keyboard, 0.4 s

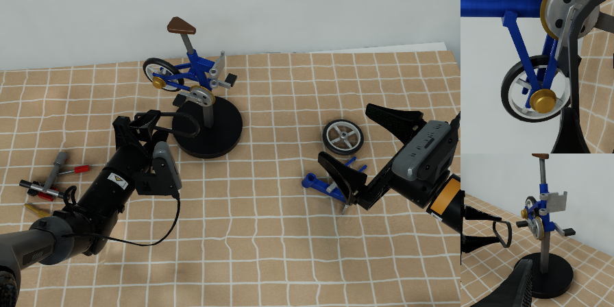R 164 527 318, -70 15 70, 70 -3 71, 99. L -124 652 412, 35 23 91, 18 93 -31, 39. Camera 776, 0 88 48, 100 0 0

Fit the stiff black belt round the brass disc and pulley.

L> d12 r5 w22 i9 e2 j4 x39
